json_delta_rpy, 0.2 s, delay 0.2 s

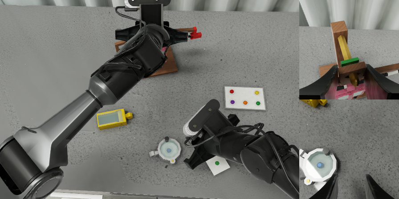R 236 -76 86, 42 44 -79, 73 -68 1, 30. L 454 34 206, 79 -2 -61, -1 -100 1, 30. Camera -1 -5 715, 46 7 -88, 6 -100 -4

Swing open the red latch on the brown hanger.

{"left": {"position": {"x": -0.5, "y": -0.1, "z": -0.2}, "grip": 0.00}}
